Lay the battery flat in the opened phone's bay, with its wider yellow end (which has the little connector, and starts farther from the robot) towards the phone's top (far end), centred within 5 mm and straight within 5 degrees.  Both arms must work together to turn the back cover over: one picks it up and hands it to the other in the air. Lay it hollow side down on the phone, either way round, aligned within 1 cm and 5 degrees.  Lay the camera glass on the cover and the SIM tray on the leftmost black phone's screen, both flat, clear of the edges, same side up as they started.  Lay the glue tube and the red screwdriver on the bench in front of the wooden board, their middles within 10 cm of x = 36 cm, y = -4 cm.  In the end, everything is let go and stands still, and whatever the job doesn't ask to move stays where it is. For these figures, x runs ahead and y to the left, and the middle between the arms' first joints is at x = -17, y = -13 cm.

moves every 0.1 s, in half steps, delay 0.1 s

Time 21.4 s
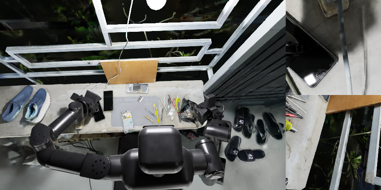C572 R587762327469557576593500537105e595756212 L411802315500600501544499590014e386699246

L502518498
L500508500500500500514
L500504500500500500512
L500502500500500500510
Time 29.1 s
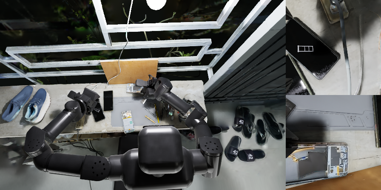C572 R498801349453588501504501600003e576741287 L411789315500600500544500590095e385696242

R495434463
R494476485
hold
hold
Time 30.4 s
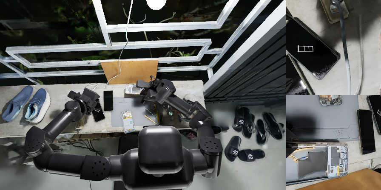C572 R496788341443582500506504600003e583744282 L411789315500600500544500590096e385696242

R487468460489514537497
R489468460487514537497
R489468462487512537497e516534442
R487466462487514537497e512532439
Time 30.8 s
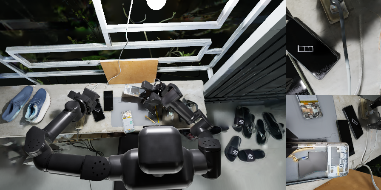C572 R493782333424566500513515598003e586752270 L411789315500600500544500590096e385696242

R489468462489514535497
R487468462489514537497
R487468462487512537497
R489468462487514537497
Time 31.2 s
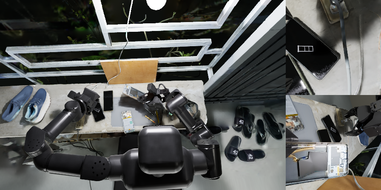C572 R490775325411545502516526595003e586757257 L411789315500600500544500590096e385696242

R489468462487514537497
R487468460487514537497e503514432
R489470462487514535497e509510435
R493472461487512533497
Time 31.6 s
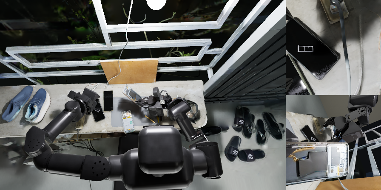C572 R487768318403522509517538591003e584761242 L411789315500600500544500590096e385696242

R491470462487512535497
R489468462487512537497
R489470462485514536497e505498436
R489470462485514536497e512494443
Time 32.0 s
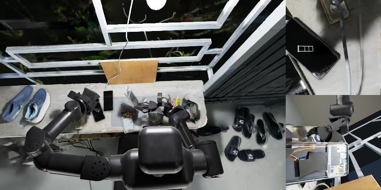C572 R485760311401497517513549586003e581762229 L411789315500600500544500590096e385696242

R490478458487510533497
R488478458485512534497
R492486473489508521497
R496500487495502507497e511498493
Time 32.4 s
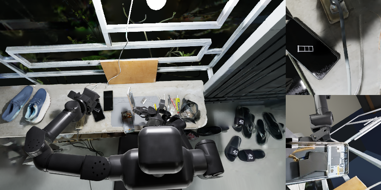C572 R483756304405479524508558581003e581761219 L411789315500600500544500590096e385696242

Re519500511
hold
hold
hold
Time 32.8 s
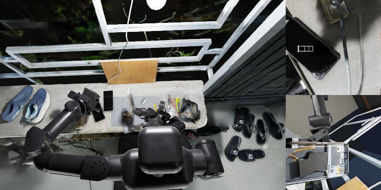C572 R483756304405479525508558581003e582761219 L411789315500600500544500590096e385696242

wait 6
L502500502502500500500e500500500
L503502510506502501500e500500500
L501504520512504500500e500502500
L504506531518504500500e500502500
L504506541522506501500e500502502
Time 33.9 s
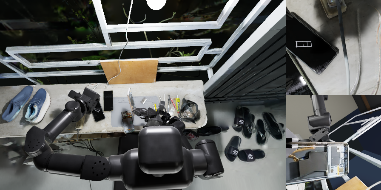C572 R483756304406478525508558581003e582761219 L412789320500600509546492588096e385696242

L510504548526510500500e502502502
L513502554531512498500e502504502
L516498559535514497500e502504502
L524494562537518497500e501504504
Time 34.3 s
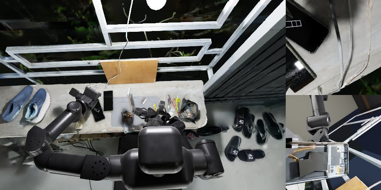C572 R483756304406478525508558581003e582761219 L414789332503595531553472580096e385696242

L530488563539520497500e501504504
L538482560541524496500e501506504
L547476555543526494500e502506502
L556470548544528492500e501506504
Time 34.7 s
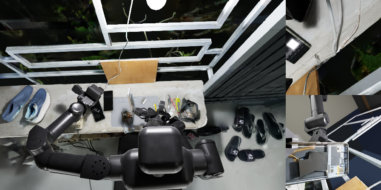C572 R483756304406478525508558581003e582761219 L422784345514580558563448557096e385697243

L563464539542532490500e501506504
L571462528540536489500e501506504
L574458518540536487500e501506504
L580452507540538485500e501506504
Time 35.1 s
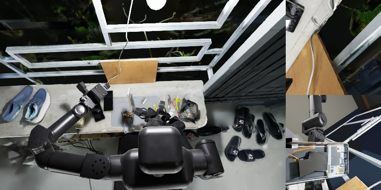C572 R483756304406478525508558581003e582761219 L436775352537557573568429521096e385698243

L580456489538540487500e502506502
L580458475534542487500e502506502
L580460463530542486500e501506504
L575462454528542486500e501506504
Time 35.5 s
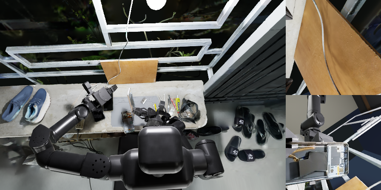C572 R483756304406478525508558581003e582761219 L451766349561535571562422486096e386699244

L570466443526542485500e501506504
L563470436522542485500e502506502
L556474433520540485500e502506502
L545478436518536486500e502506502
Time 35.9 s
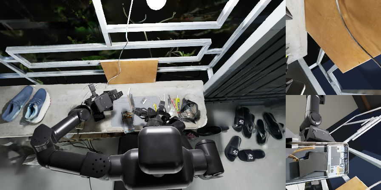C572 R483756304406478525508558581003e582761219 L465758338583515554543422454096e386700244

L537482436514532490500e502504502
L528486441511528491500e500502500
L523486447509526491500e500502500
L518490456507520493500e502504502
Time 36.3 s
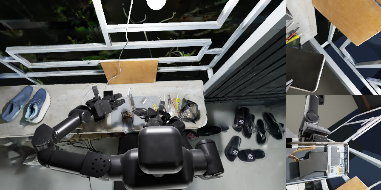C572 R483756304406478525508558581003e582761219 L472753325594503534525425439096e386701245

L513494467505514495500e500502502
L507498481503508496500e500502502
L503500492e500502502
hold
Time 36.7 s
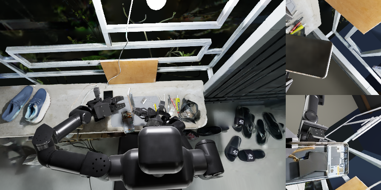C572 R483756304406478525508558581003e582761219 L474752320596499526517426435096e386702246

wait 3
L508498499506506497500
L514494500513512492500
L516496502513512492500
L514498502513510494500
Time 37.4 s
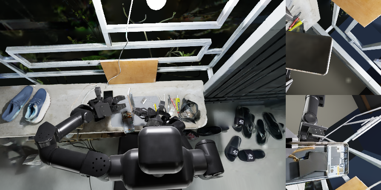C572 R483756304406478525508558581003e582761219 L477751319598493520509430429096e388703249

L512498502513510494500
L512498502511510493500
L510500503509508493500
L510498501509508495500
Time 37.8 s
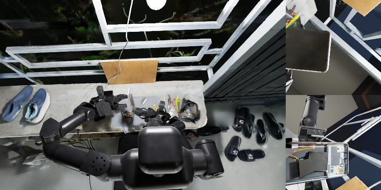C572 R483756304406478525508558581003e582761219 L479750320598487512500436423096e390706254

L508500501506506497500
L508498503506506497500
L508498501507506495500
L508498501507506495500
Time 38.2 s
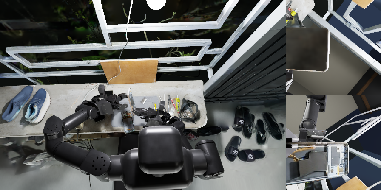C572 R483756304406478525508558581003e582761219 L481750320598483506495440420096e392707257

L504500501
L504500501
L506500501
L510498501
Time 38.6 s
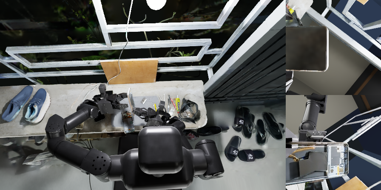C572 R483756304406478525508558581003e582761219 L482750320598482504493442419096e393708258

L512498500502500498500
L510496499
L510498499
L506498501502502500500
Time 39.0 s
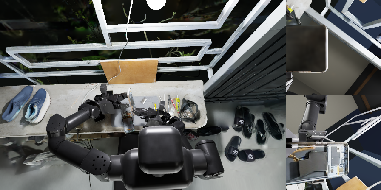C572 R483756304406478525508558581003e582761219 L484749320598481504493442419096e393709259

L504500501502502500470
L500500502500500500470
L500498500500500500477
L500498500500500500487
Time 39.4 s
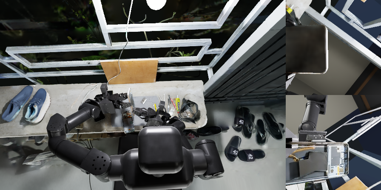C572 R483756304406478525508558581003e582761219 L484750320598481504492443418079e394709259

L500498500500500500487
L500498498500500500487
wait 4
R500502500500500500519
R500502500500500500519
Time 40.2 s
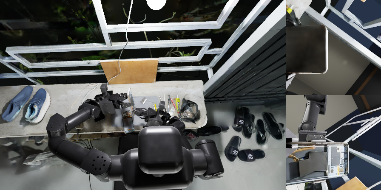C572 R483755304406478525508558581006e582761219 L484749320598481504492443418080e394709259

R500502500500500500515
R500500500500500500505
hold
hold
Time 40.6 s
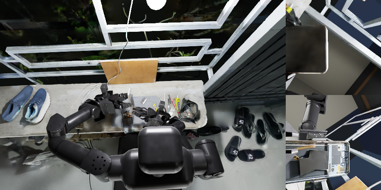C572 R483756304406478525508558581021e583761219 L484749320598481503492443418080e393708259

hold
R510496501 L494504501
R518496500 L488504502
R526496502505496497500e553494527 L486510498495498505490
R530500504509490493500e565492543 L487516494492494511490
R524502505511488491500 L491512493493494509490
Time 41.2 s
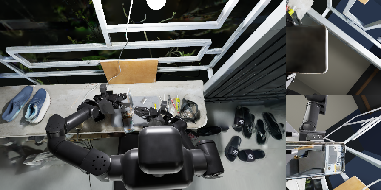C572 R488756304404480521507556583021e588760222 L482751320599485506496441420080e392707257

R521504507514486490500 L495514489490492513490
R525508508516484488500 L498522488487490518490
R524510513516484486500 L498520486487492518490
R524510513516484486500e537488554 L498518486487492518490
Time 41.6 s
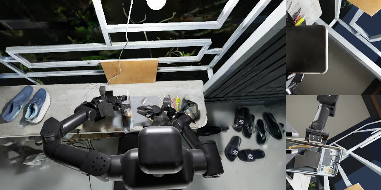C572 R491757305402485511502548588021e595759230 L481755318599496512507435424080e390705253

R527508512518482486500e537484554 L496520485487490518490
R523508509516484488500 L498518486488492516490
R521508511516484488505 L498520486487492518490
R523510509518482486505 L498520486487490520490
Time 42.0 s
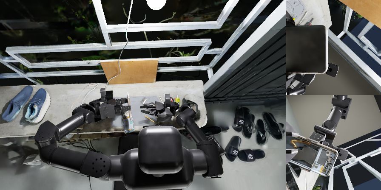C572 R497759307400494496494537593022e602756240 L480760316597513519523430432080e387701247

R525508511516484486500 L498518486488490516490
R525508511516484486500 L500516486488490516490
R525510509518482486500 L498520486485490518490
R523508511516484488500 L498518486488492516490
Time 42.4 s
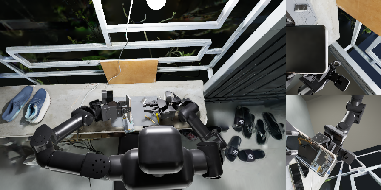C572 R502761308402505483485527595025e605753248 L479764313593528525538428441080e385699243

R523508511516484488500 L498518488487490518490
R525508509518482486500 L496520485485490520490
R523508511516484488500 L498516486488492516490
R523508511516484488500 L499516490490490517490
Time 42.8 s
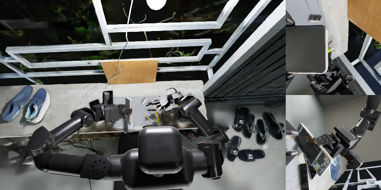C572 R507763310405515473476518595025e608750255 L478769310586543528551429451080e385698240

R525510509518482486500 L498518488487490518490
R523508511516484488500 L500514488488492516490
R523508511516484488506 L497516490488490516490
R525510509516482486506 L498518488487490518490
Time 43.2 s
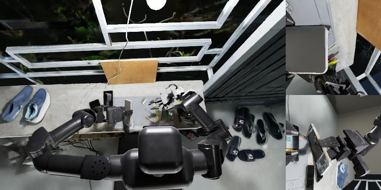C572 R511764312410526465467510594026e609747261 L477773308578555529563432461080e384697239

R523508511516484486500 L498516488490492517490
R523508511516484488500 L500516488490492517490
R525508509518482486500 L500520486485490520490
R525508511516484488500 L502518486487492518490
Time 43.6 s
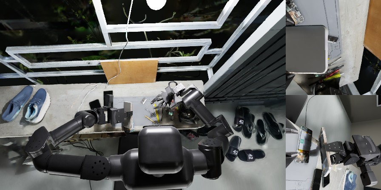C572 R517767314419540458455503589031e610743267 L476778305565570529576440474080e385697240

R525506511516482488500 L500516488488492516490
R527510512516482486500 L498520486487490518490
R523508511516484488500 L500518486488492516490
R523508509516484488500 L502518484488492516490
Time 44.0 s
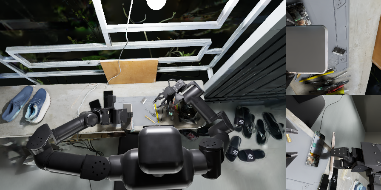C572 R521768316428552453444497583031e610740272 L475782303554580526584449484080e385697244

R527510510518482486500e510468530 L500522486485490520490
R525508511516484488500e512466530 L502520484488490516490
R527508512516484486505 L500520484488490516490
R527510510516482486505 L498524482485490520490
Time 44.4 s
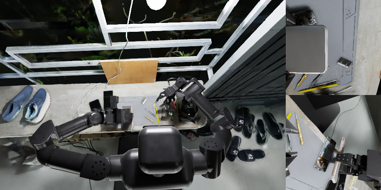C572 R527770317439563452434494575032e611735276 L474786301540589522592460496080e387698249

R523508509516482488500 L500522484485492518490
R523510509516482488500e509468525 L500522484486492516490
R525510509516482486500e510462528 L496524483485490518490
R529508512514484486500 L498522486487490518490
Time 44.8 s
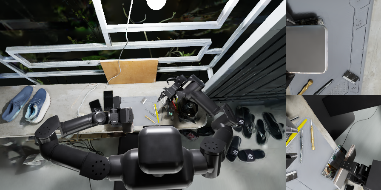C572 R531772319451573453425492565035e612731280 L473791298526595515596473506080e390700255

R527508512516484486500 L498522484487490518490
R527510510518482486500 L498524484485490520490
R523508509516482488500e509466519 L498522484485492518490
R523506509514484490500e509460521 L498522488488492514490
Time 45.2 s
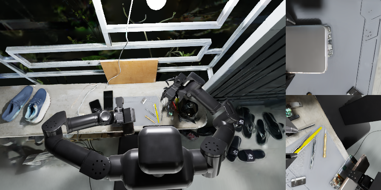C572 R536774321463582457417492555035e613727283 L472795295511599507598488514080e394702262

R527506510514484488500 L496522487490492515490
R525506509514486488500 L498522488490492515490
R515506506509490491500 L499516490493496509490
R514504504509490493505e507474511 L499516494495498503490
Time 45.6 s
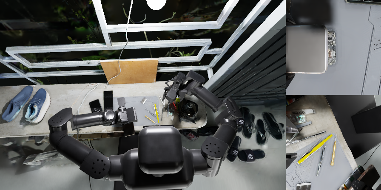C572 R541775323474588461412494546035e614721286 L471798294502600502598498519080e397704267

R512504504509490495505e508468513 L499518496
R516502504507490493500 L501518496
R512502504505492493500 L501516496498500502490
R510504503507494495500 L501514496
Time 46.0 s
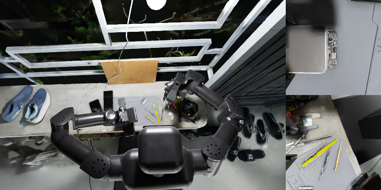C572 R543776324479591464409495541039e614718287 L471801293502600501598498520080e398705268

R508502503506494497500e505480507 L500514498
R508502501505494497500e505476509 L500514498
R508500501503494494500 L500510498
R508502501505494497500 L501506496
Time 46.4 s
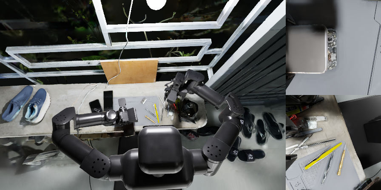C572 R544777325483593467407496537039e615715288 L471803293501600500598499520080e399706268

R508502501505494497500
R508502501505494497500
R508502501505494495500e503478506
R508504501507494495500e505474509
